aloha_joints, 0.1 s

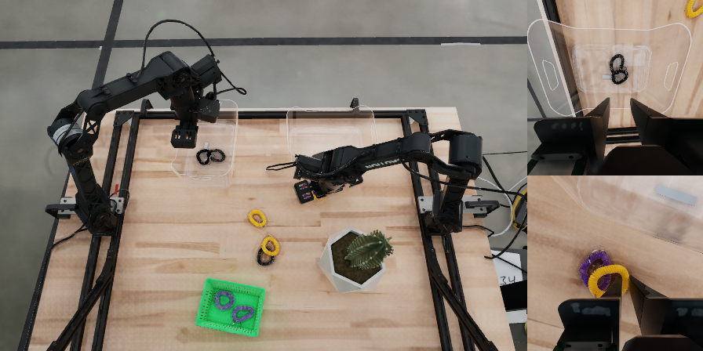R joints -14 107 58 -36 10 55, 110 -158 13, 19 5 -98, 33 -94 2, 9. L joints 44 107 92 -77 0 45, 232 213 153, -2 2 -100, -100 4 2, 29. Camera -298 -3 1024, 41 2 -91, 0 -100 -2
[0.760, 1.875, 1.606, -1.336, 0.000, 0.783, 0.36, -0.247, 1.875, 1.012, -0.626, 0.179, 0.959, 0.11]

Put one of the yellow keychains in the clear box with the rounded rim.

[0.760, 1.875, 1.606, -1.336, 0.000, 0.783, 0.37, -0.246, 1.877, 1.015, -0.628, 0.180, 0.960, 0.00]
